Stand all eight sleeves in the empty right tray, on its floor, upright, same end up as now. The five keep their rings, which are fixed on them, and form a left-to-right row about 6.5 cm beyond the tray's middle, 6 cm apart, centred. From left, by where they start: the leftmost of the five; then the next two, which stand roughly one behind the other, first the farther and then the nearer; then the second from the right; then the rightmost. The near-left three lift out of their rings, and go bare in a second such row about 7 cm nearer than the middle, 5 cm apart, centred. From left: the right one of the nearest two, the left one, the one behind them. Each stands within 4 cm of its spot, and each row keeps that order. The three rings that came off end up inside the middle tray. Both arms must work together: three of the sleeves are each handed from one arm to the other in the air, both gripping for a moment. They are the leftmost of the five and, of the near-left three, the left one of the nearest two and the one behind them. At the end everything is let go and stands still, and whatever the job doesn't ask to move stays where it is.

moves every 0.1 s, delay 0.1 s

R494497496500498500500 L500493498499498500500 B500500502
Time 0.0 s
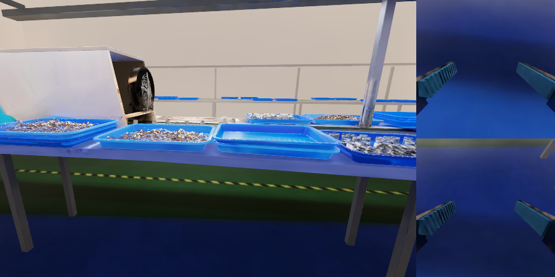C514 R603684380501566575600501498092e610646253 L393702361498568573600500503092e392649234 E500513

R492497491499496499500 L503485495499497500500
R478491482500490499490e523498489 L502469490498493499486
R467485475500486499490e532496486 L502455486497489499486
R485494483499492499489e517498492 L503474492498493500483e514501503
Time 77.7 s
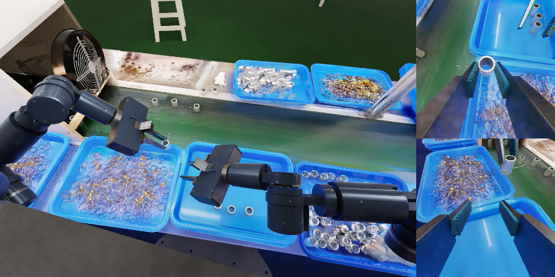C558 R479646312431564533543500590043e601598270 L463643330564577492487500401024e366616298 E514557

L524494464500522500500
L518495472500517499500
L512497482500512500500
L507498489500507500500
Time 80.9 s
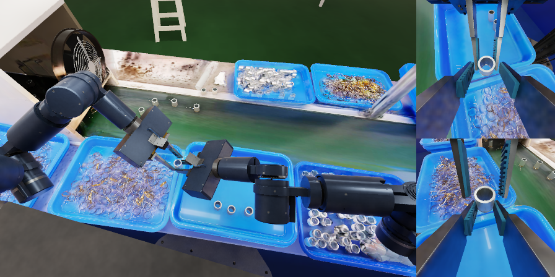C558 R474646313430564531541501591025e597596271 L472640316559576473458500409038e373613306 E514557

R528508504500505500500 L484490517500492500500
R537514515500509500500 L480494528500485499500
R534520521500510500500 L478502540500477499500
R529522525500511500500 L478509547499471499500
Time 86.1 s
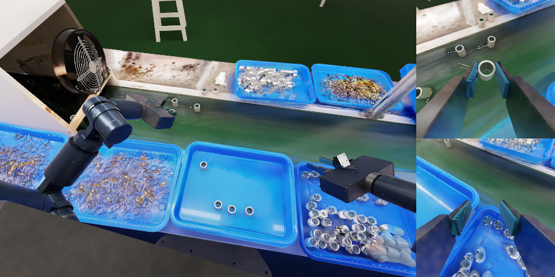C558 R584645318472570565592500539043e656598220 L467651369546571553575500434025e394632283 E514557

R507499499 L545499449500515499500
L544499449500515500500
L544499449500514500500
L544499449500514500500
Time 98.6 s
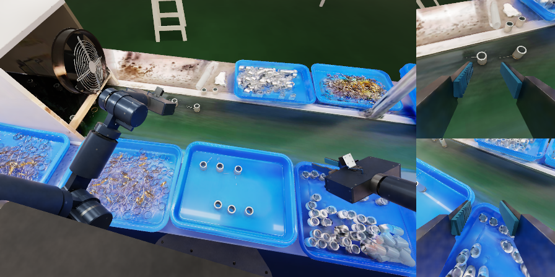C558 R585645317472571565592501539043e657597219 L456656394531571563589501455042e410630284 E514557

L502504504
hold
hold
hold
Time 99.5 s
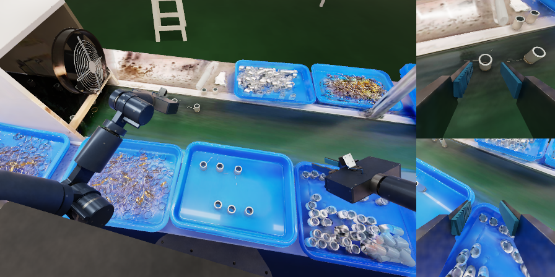C558 R585645317472571565592501539043e657597219 L459666402531571563590500456042e411628289 E514557

L505510510
L502503505
hold
hold
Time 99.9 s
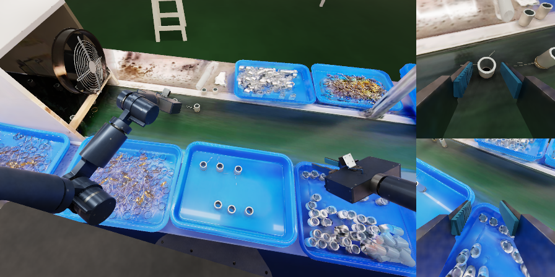C558 R585645317472571565592501539043e657597219 L460669404531571563590500456042e411627291 E514557

hold
L500500500500500499476
L500500500500500500476
L501499500500500500493
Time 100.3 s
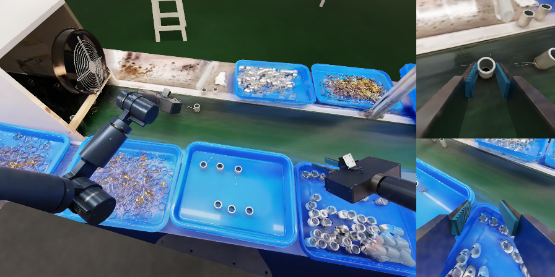C558 R585645317472571565592501539043e657597219 L460669404532571563590499456024e411627291 E514557

L500500500500500500495
L500500500500500500495
L500499500500500500495
L500500500500500500505
hold
L500492500
L500484500
L499471496
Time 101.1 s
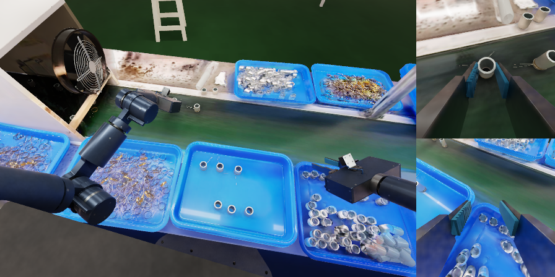C558 R585645317472571565592501539043e657597219 L460665404531571564590500456024e411627291 E514557

L499460491
L511470481500504500500
L522484472500507500500
L534493461500511500500
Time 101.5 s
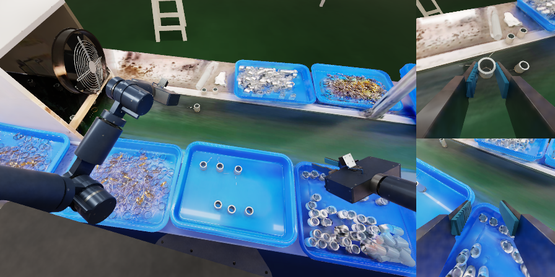C558 R585645317472571565592501539043e657597219 L463652397535570562587500451024e413627290 E514557

L542499453499514500500
L544500452499514500500
L545500452500513500500
L545501451500513500500
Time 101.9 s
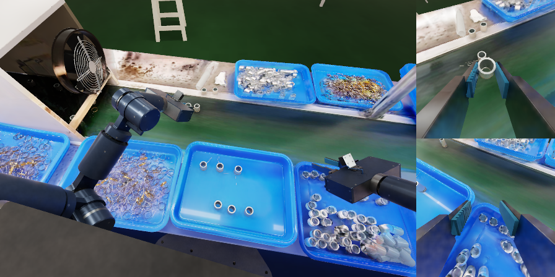C558 R585645317472571565592501539043e657597219 L483652377547571553575500434024e416630283 E514557

L544500451500514500500
L544500451500514500500
L544500451499514500500
L544500452499514500500
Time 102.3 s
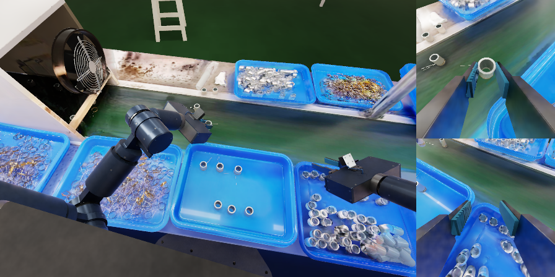C558 R585645317472571565592501539043e657597219 L502652355557571542559500420024e420631276 E514557

L545499452500514500500
L545499451500514500500e507499498
L544500452500514500500e507498501
L542500454500513500500
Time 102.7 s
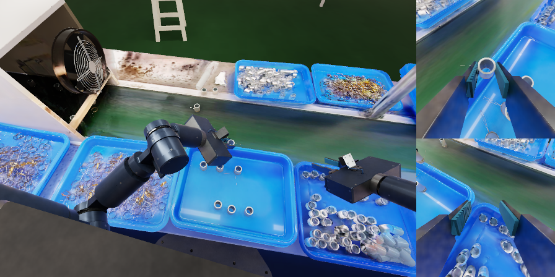C558 R585645317472571565592501539043e657597219 L521652334564571529541500409024e425631274 E514557

L540499457500512500500
L532503465500510500500
L524507473500508499500
L513518485500504500500
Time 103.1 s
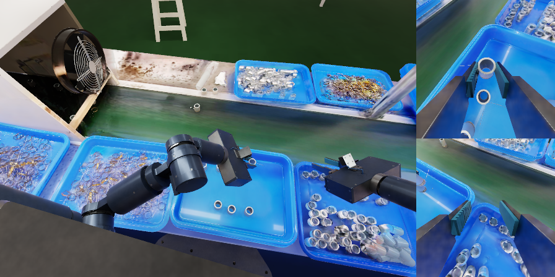C558 R585645317472571565592501539043e657597219 L536653318568571519526500404024e429630272 E514557

L504529495
L501523499
L500514500
L500507500
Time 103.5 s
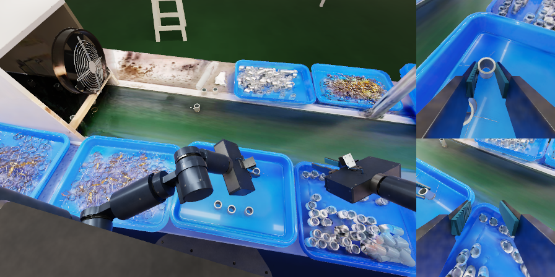C558 R585645317472571565592501539043e657597219 L538662316569571517525499403024e428630271 E514557

hold
hold
hold
L500499500500501500514
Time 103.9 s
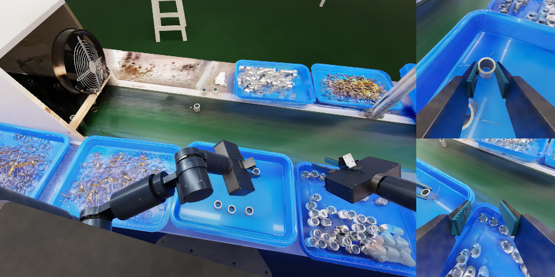C558 R585645317472571565592501539043e657597219 L538662316569571517525499403024e428631270 E514557

L500499500500501499513
hold
hold
hold
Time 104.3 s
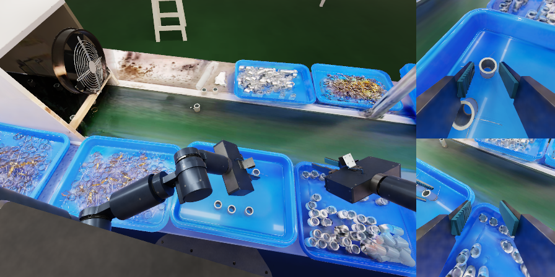C558 R585645317472571565592501539043e657597219 L538663316569570517525499403037e428631271 E514557

hold
L497491499
L495482498
L493478500
L492475502500499500500
L483485517500494500500
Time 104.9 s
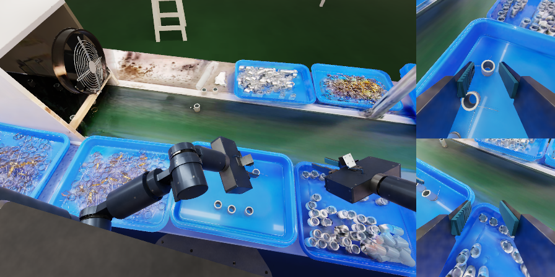C558 R585645317472571565592501539043e657597219 L535655316569571517525499403037e427631271 E514557

L474496531500491500500
L466500542500489500500
L459501550500486500500
L456500552500485500500
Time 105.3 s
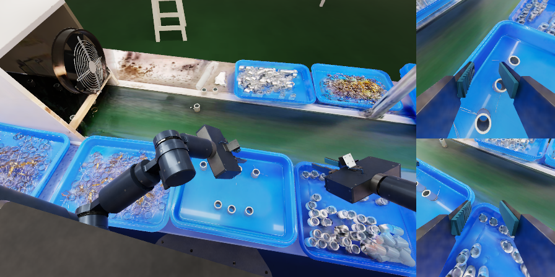C558 R585645317472571565592501539043e657597219 L521653333565570528541499409037e423631273 E514557

L456500552500485500500
L457500553500485500505
L457500553501486500505
L457500552501486500500
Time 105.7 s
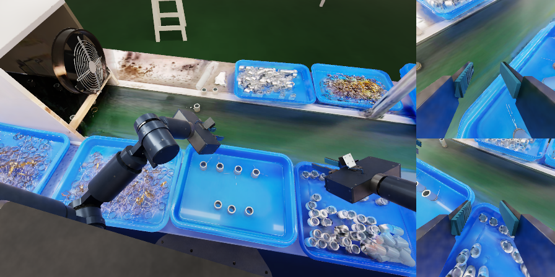C558 R585645317472571565592501539043e657597219 L502653357557571543561499421042e418632278 E514557

L457500552500485500500
L459499550500486500500
L462499546500487500500
L473503538500490500500
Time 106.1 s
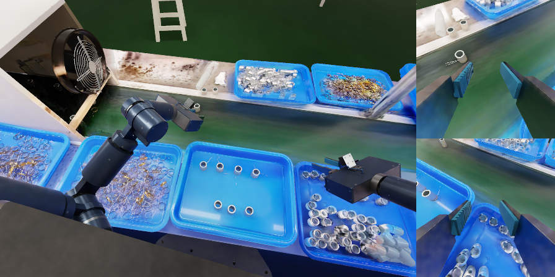C558 R585645317472571565592501539043e657597219 L484654378546571554577499436042e415630284 E514557

L484507531501493500500
L495508519501497500500
L503508510
L503504505
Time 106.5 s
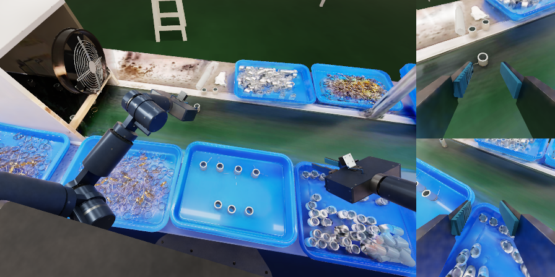C558 R585645317472571565592501539043e657597219 L481657388542570557580500440042e415628287 E514557

hold
hold
hold
L501506506
L503513512499499500500
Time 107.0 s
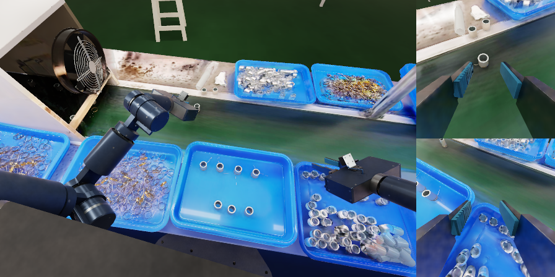C558 R585645317472571565592501539043e657597219 L481659389543570557580500440042e415628289 E514557

L507518517
L511522520
L509516514
L507508509
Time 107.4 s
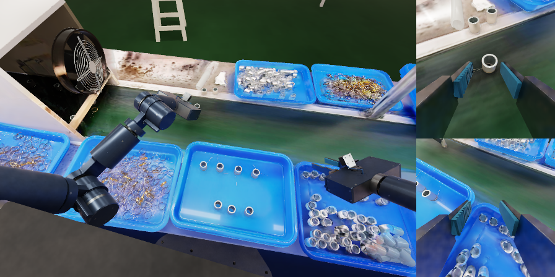C558 R585645317472571565592501539043e657597219 L483668396541571557581501441042e416625293 E514557

L503504504
hold
hold
hold
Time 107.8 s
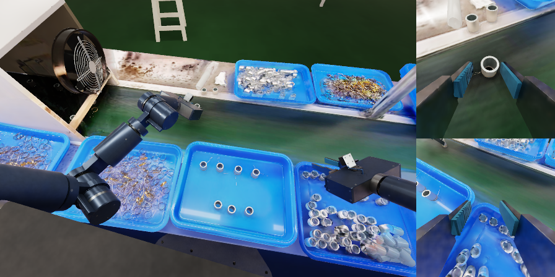C558 R585645317472571565592501539043e657597219 L484669397541571557581500441042e417624294 E514557

L500500500500500500476
L500500501500500500476
L500500500500500500493
L500500500500500500495
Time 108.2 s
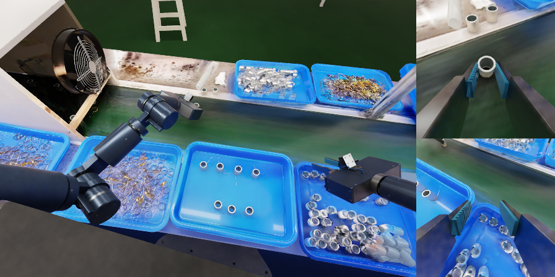C558 R585645317472571565592501539043e657597219 L484669397541571557581500441024e417624294 E514557

L500500500500500500495
L500499500500500500495
L500500500500500500505
hold
L500492500
L500483500
L499470496
L498459492
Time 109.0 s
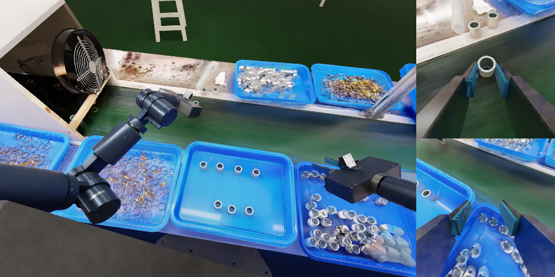C558 R585645317472571565592501539043e657597219 L484662397541571557581500441024e417624294 E514557

L510471480500504500500
L522485469500508500500
L534493458500511500500
L542498450500513500500
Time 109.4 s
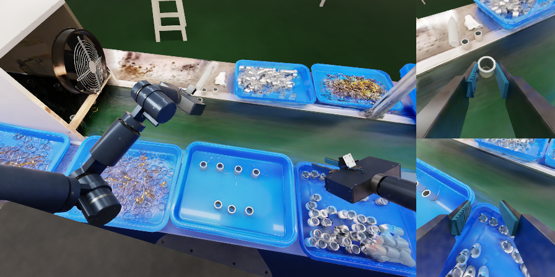C558 R585645317472571565592501539043e657597219 L493652385547571553574500433024e420625291 E514557

L543500448500514500500
L543500448500513500500
L543500449500513500500
L544500449500514500500
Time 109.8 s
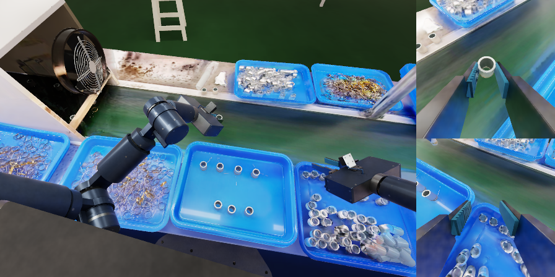C558 R585645317472571565592501539043e657597219 L512652361557571542559500419024e424627285 E514557

L544500449500513500500
L543499449500513500500e507498499
L543499448500514500500e507497502
L544499448500514500500
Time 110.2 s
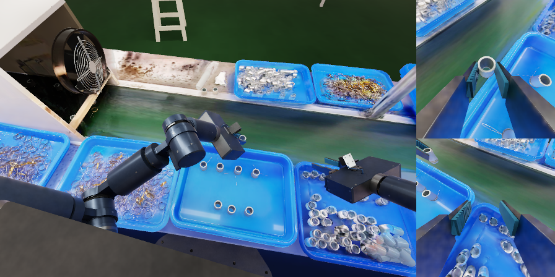C558 R585645317472571565592501539043e657597219 L531652338564571529541500409024e430627281 E514557

L541500451500513500500
L541498452500512499500
L532502462500510500500
L525505470500508500500
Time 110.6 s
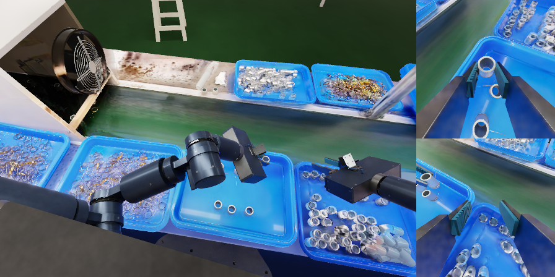C558 R585645317472571565592501539043e657597219 L548653319568571517524500403024e435625279 E514557

L514518483500504500500
L505529494
L501523499
L500514500
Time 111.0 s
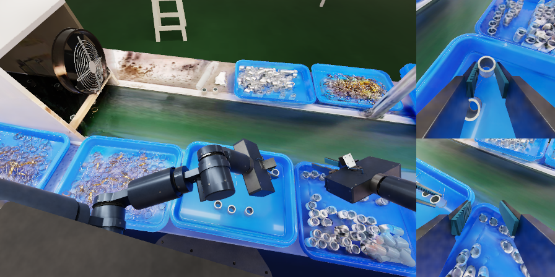C558 R585645317472571565592501539043e657597219 L553661313569571514520499402024e437625277 E514557

L500506500
hold
hold
hold
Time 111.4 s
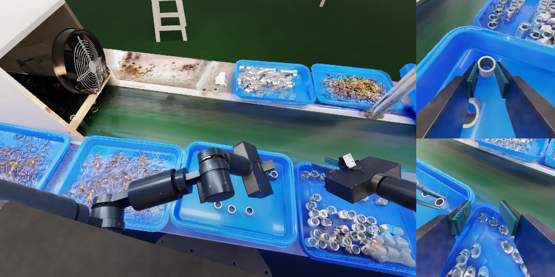C558 R585645317472571565592501539043e657597219 L553662314570570514520499402024e436625277 E514557

L500500500500501500514
L500500500500501500513
hold
hold
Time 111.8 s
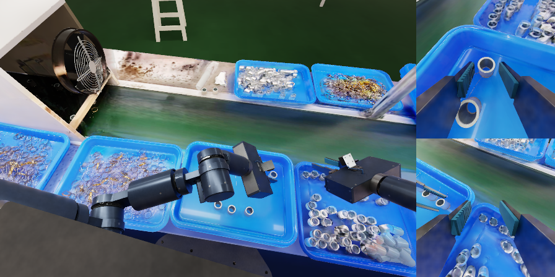C558 R585645317472571565592501539043e657597219 L553662314570570513519500402037e436625277 E514557

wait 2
L498492500
L495484499
L493477499
L492474500500499500500
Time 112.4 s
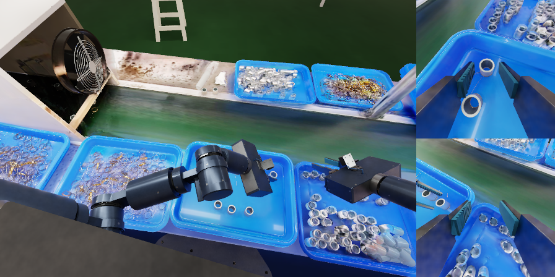C558 R585645317472571565592500539043e657597219 L550657314570570513519500402037e435626277 E514557

L481483508500493499500
L469493515500488498500
L456497521501483498500
L448496526501480498500
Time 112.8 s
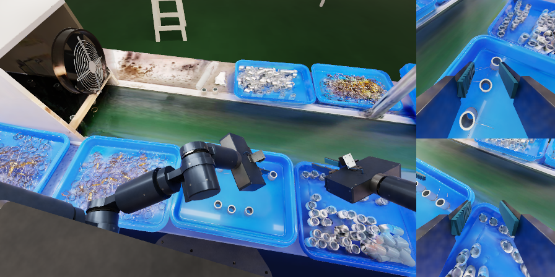C558 R585645317472571565592500539043e657597219 L538651320568568526536499407037e430629272 E514557

L446496527501479498500e481513466
L445496527502479498500e485510464
L445496526501479498500
L445496527501478498500
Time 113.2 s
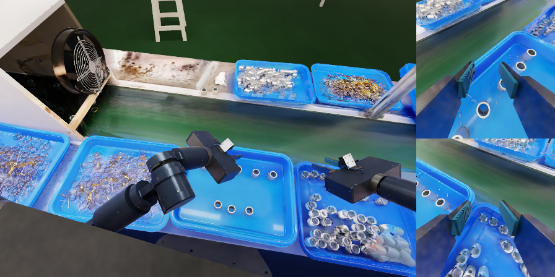C558 R585645317472571565592500539043e657597219 L514648332559565548564499423037e423634259 E514557

L445495527502478498500
L445495526502479499500
L445496526502478499500
L446495526503477499500
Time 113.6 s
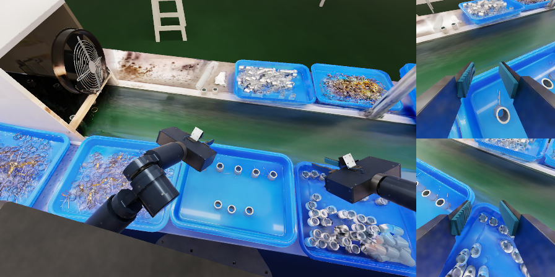C558 R585645317472571565592500539043e657597219 L490647345540562567586500449037e419635250 E514557

L446495526503476500500
L447495526503475500500
L447495526503474500500
L448495525502474500500
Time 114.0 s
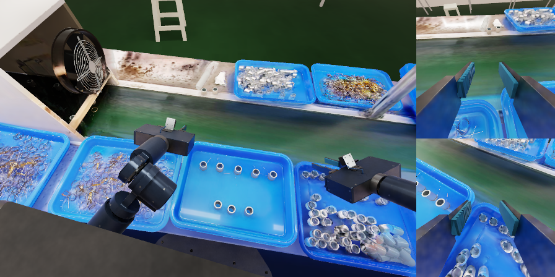C558 R585645317472571565592500539043e657597219 L466645356512559580599500485037e421634248 E514557

L448494525503473500500e506499522
L449493525503472500500e503500532
L449493525503472501500
L449493524503471501500
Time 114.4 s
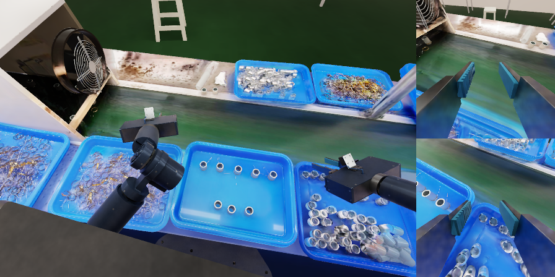C558 R585645317472571565592500539043e657597219 L443643367477556580596500528037e426632257 E514557

L450493524502471502505e509491546
L450493524502471502505e502490555
L449491525502471502500
L449492525502471502500
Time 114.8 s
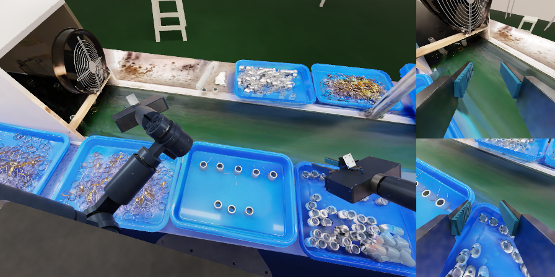C558 R585645317472571565592500539043e657597219 L420641377442552563574500568041e430627276 E514557

L453492523502473502500
L456491521502475502500e493471558
L465493518501479501500e490472551
L471493515500483502500
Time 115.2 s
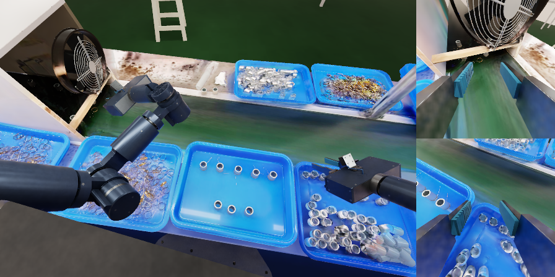C558 R585645317472571565592501539043e657597219 L401639386421549537543500590041e431616296 E514557

L481495509500489501500
L490496506501494500500
L495498503
hold
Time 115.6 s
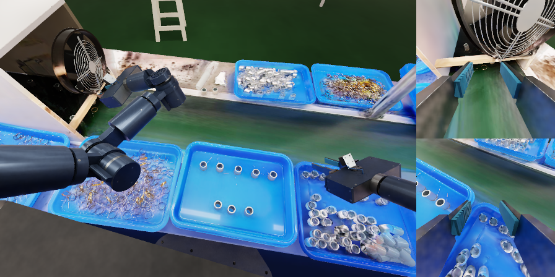C558 R585645317472571565592501539043e657597219 L396638389417549528532499595041e430610306 E514557

hold
hold
Re501501500 L500503500e500503500
Re502503501 L500506500e500506500
Re502504502 L500506500e500508500
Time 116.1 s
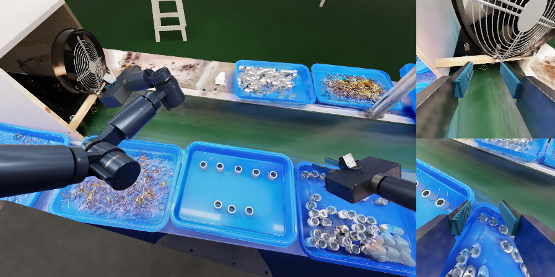C558 R585644317473570565592500539043e657597219 L396639389417549528532500595041e430610306 E514557

R501502501e502506502 L500508500e500509500
Re502505503 L501508500e501509500
Re502505502 L501509500e500509500
R500498500e502504503 L500507500e500510500
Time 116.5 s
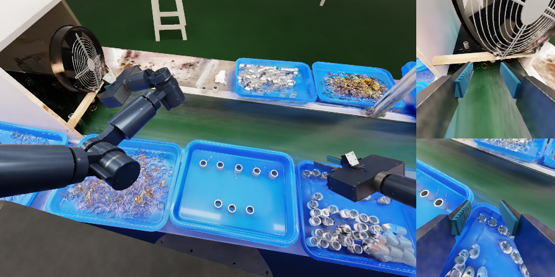C558 R588642318473570566592500538043e659597220 L398640389417549528532500595041e432611307 E514557

Re502505503 L500508500e500510500
R500497500e502504504 L500507500e501510500
Re502505503 L500509500e500509500
R499497499e502504503 L500508500e500509500
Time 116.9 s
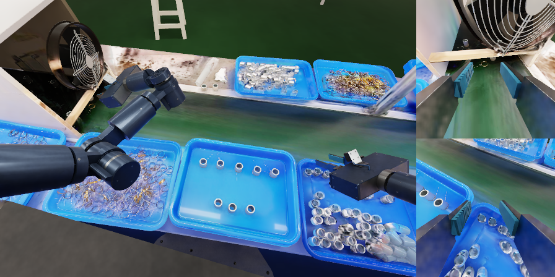C557 R590639320472570565592500539043e664595224 L400639389417549527531500595041e435610307 E514557

R499498500e502505503 L500508501e500509500
R500497500e503504504 L500507501e501509500
Re502505502 L500509500e500510499
R500497499e502504503 L500507500e500510500
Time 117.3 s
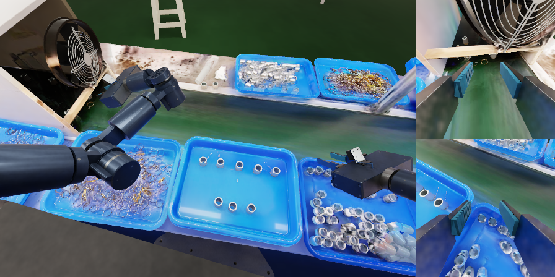C557 R590635320472570565592500539043e663593225 L401638391417549527531500595041e435609309 E514557

R500498500e502505503 L500509500e500510499
R500497500e502504504 L500508500e500510499
R500498500e502504503 L501508500e500510500
R500497499e502503504 L500507500e500509500
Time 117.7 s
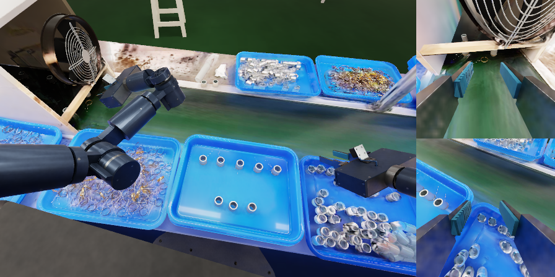C557 R590632319472570566592500539043e663592224 L400638389417549527531500595041e434609307 E514557

R500498500e501505503 L500509500e500509499
R500497500e502504504 L500508500e500509499
R500498500e502504504 L500508500e500510500
R500497499e502503504 L500507500e500510500
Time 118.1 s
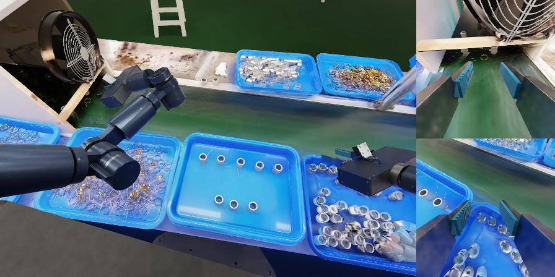C558 R589630319472570565592500539043e663592225 L399639388417549527531500595041e434609306 E514557

Re501505503 L500509500e500509500
R499497500e501504504 L500507500e501509500
Re502504504 L501508500e501509500
R500497500e502503504 L501507500e500510500
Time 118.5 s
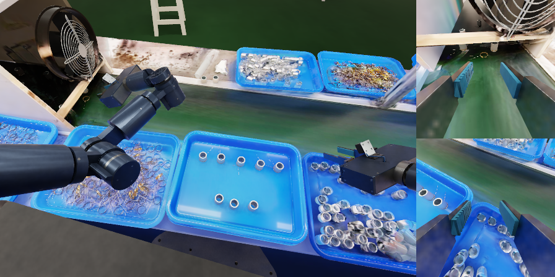C558 R589627318472570565592500539043e664590226 L399638387417549527531499595041e434609305 E514557

R501498500e502505503 L500509500e500510500
R500497499e502503504 L499507500e500510500
Re501504504 L500508500e500509500
R500497500e501502504 L501506500e501507500
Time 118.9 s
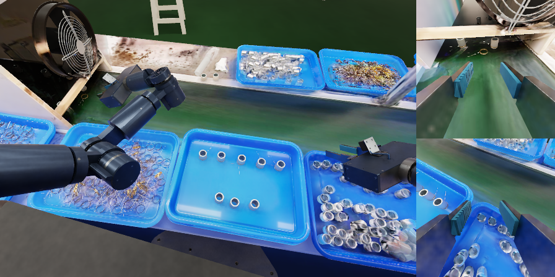C558 R588623319472571565592500540043e664587228 L398637387417549527530499595041e433608305 E514557

R500498500e501502502 L500505500e500505500
R500497500e501500502 L500503500e500504500
R500497500e501501503 L500502501e501504500
R500498500e501501503 L500502501e501505500
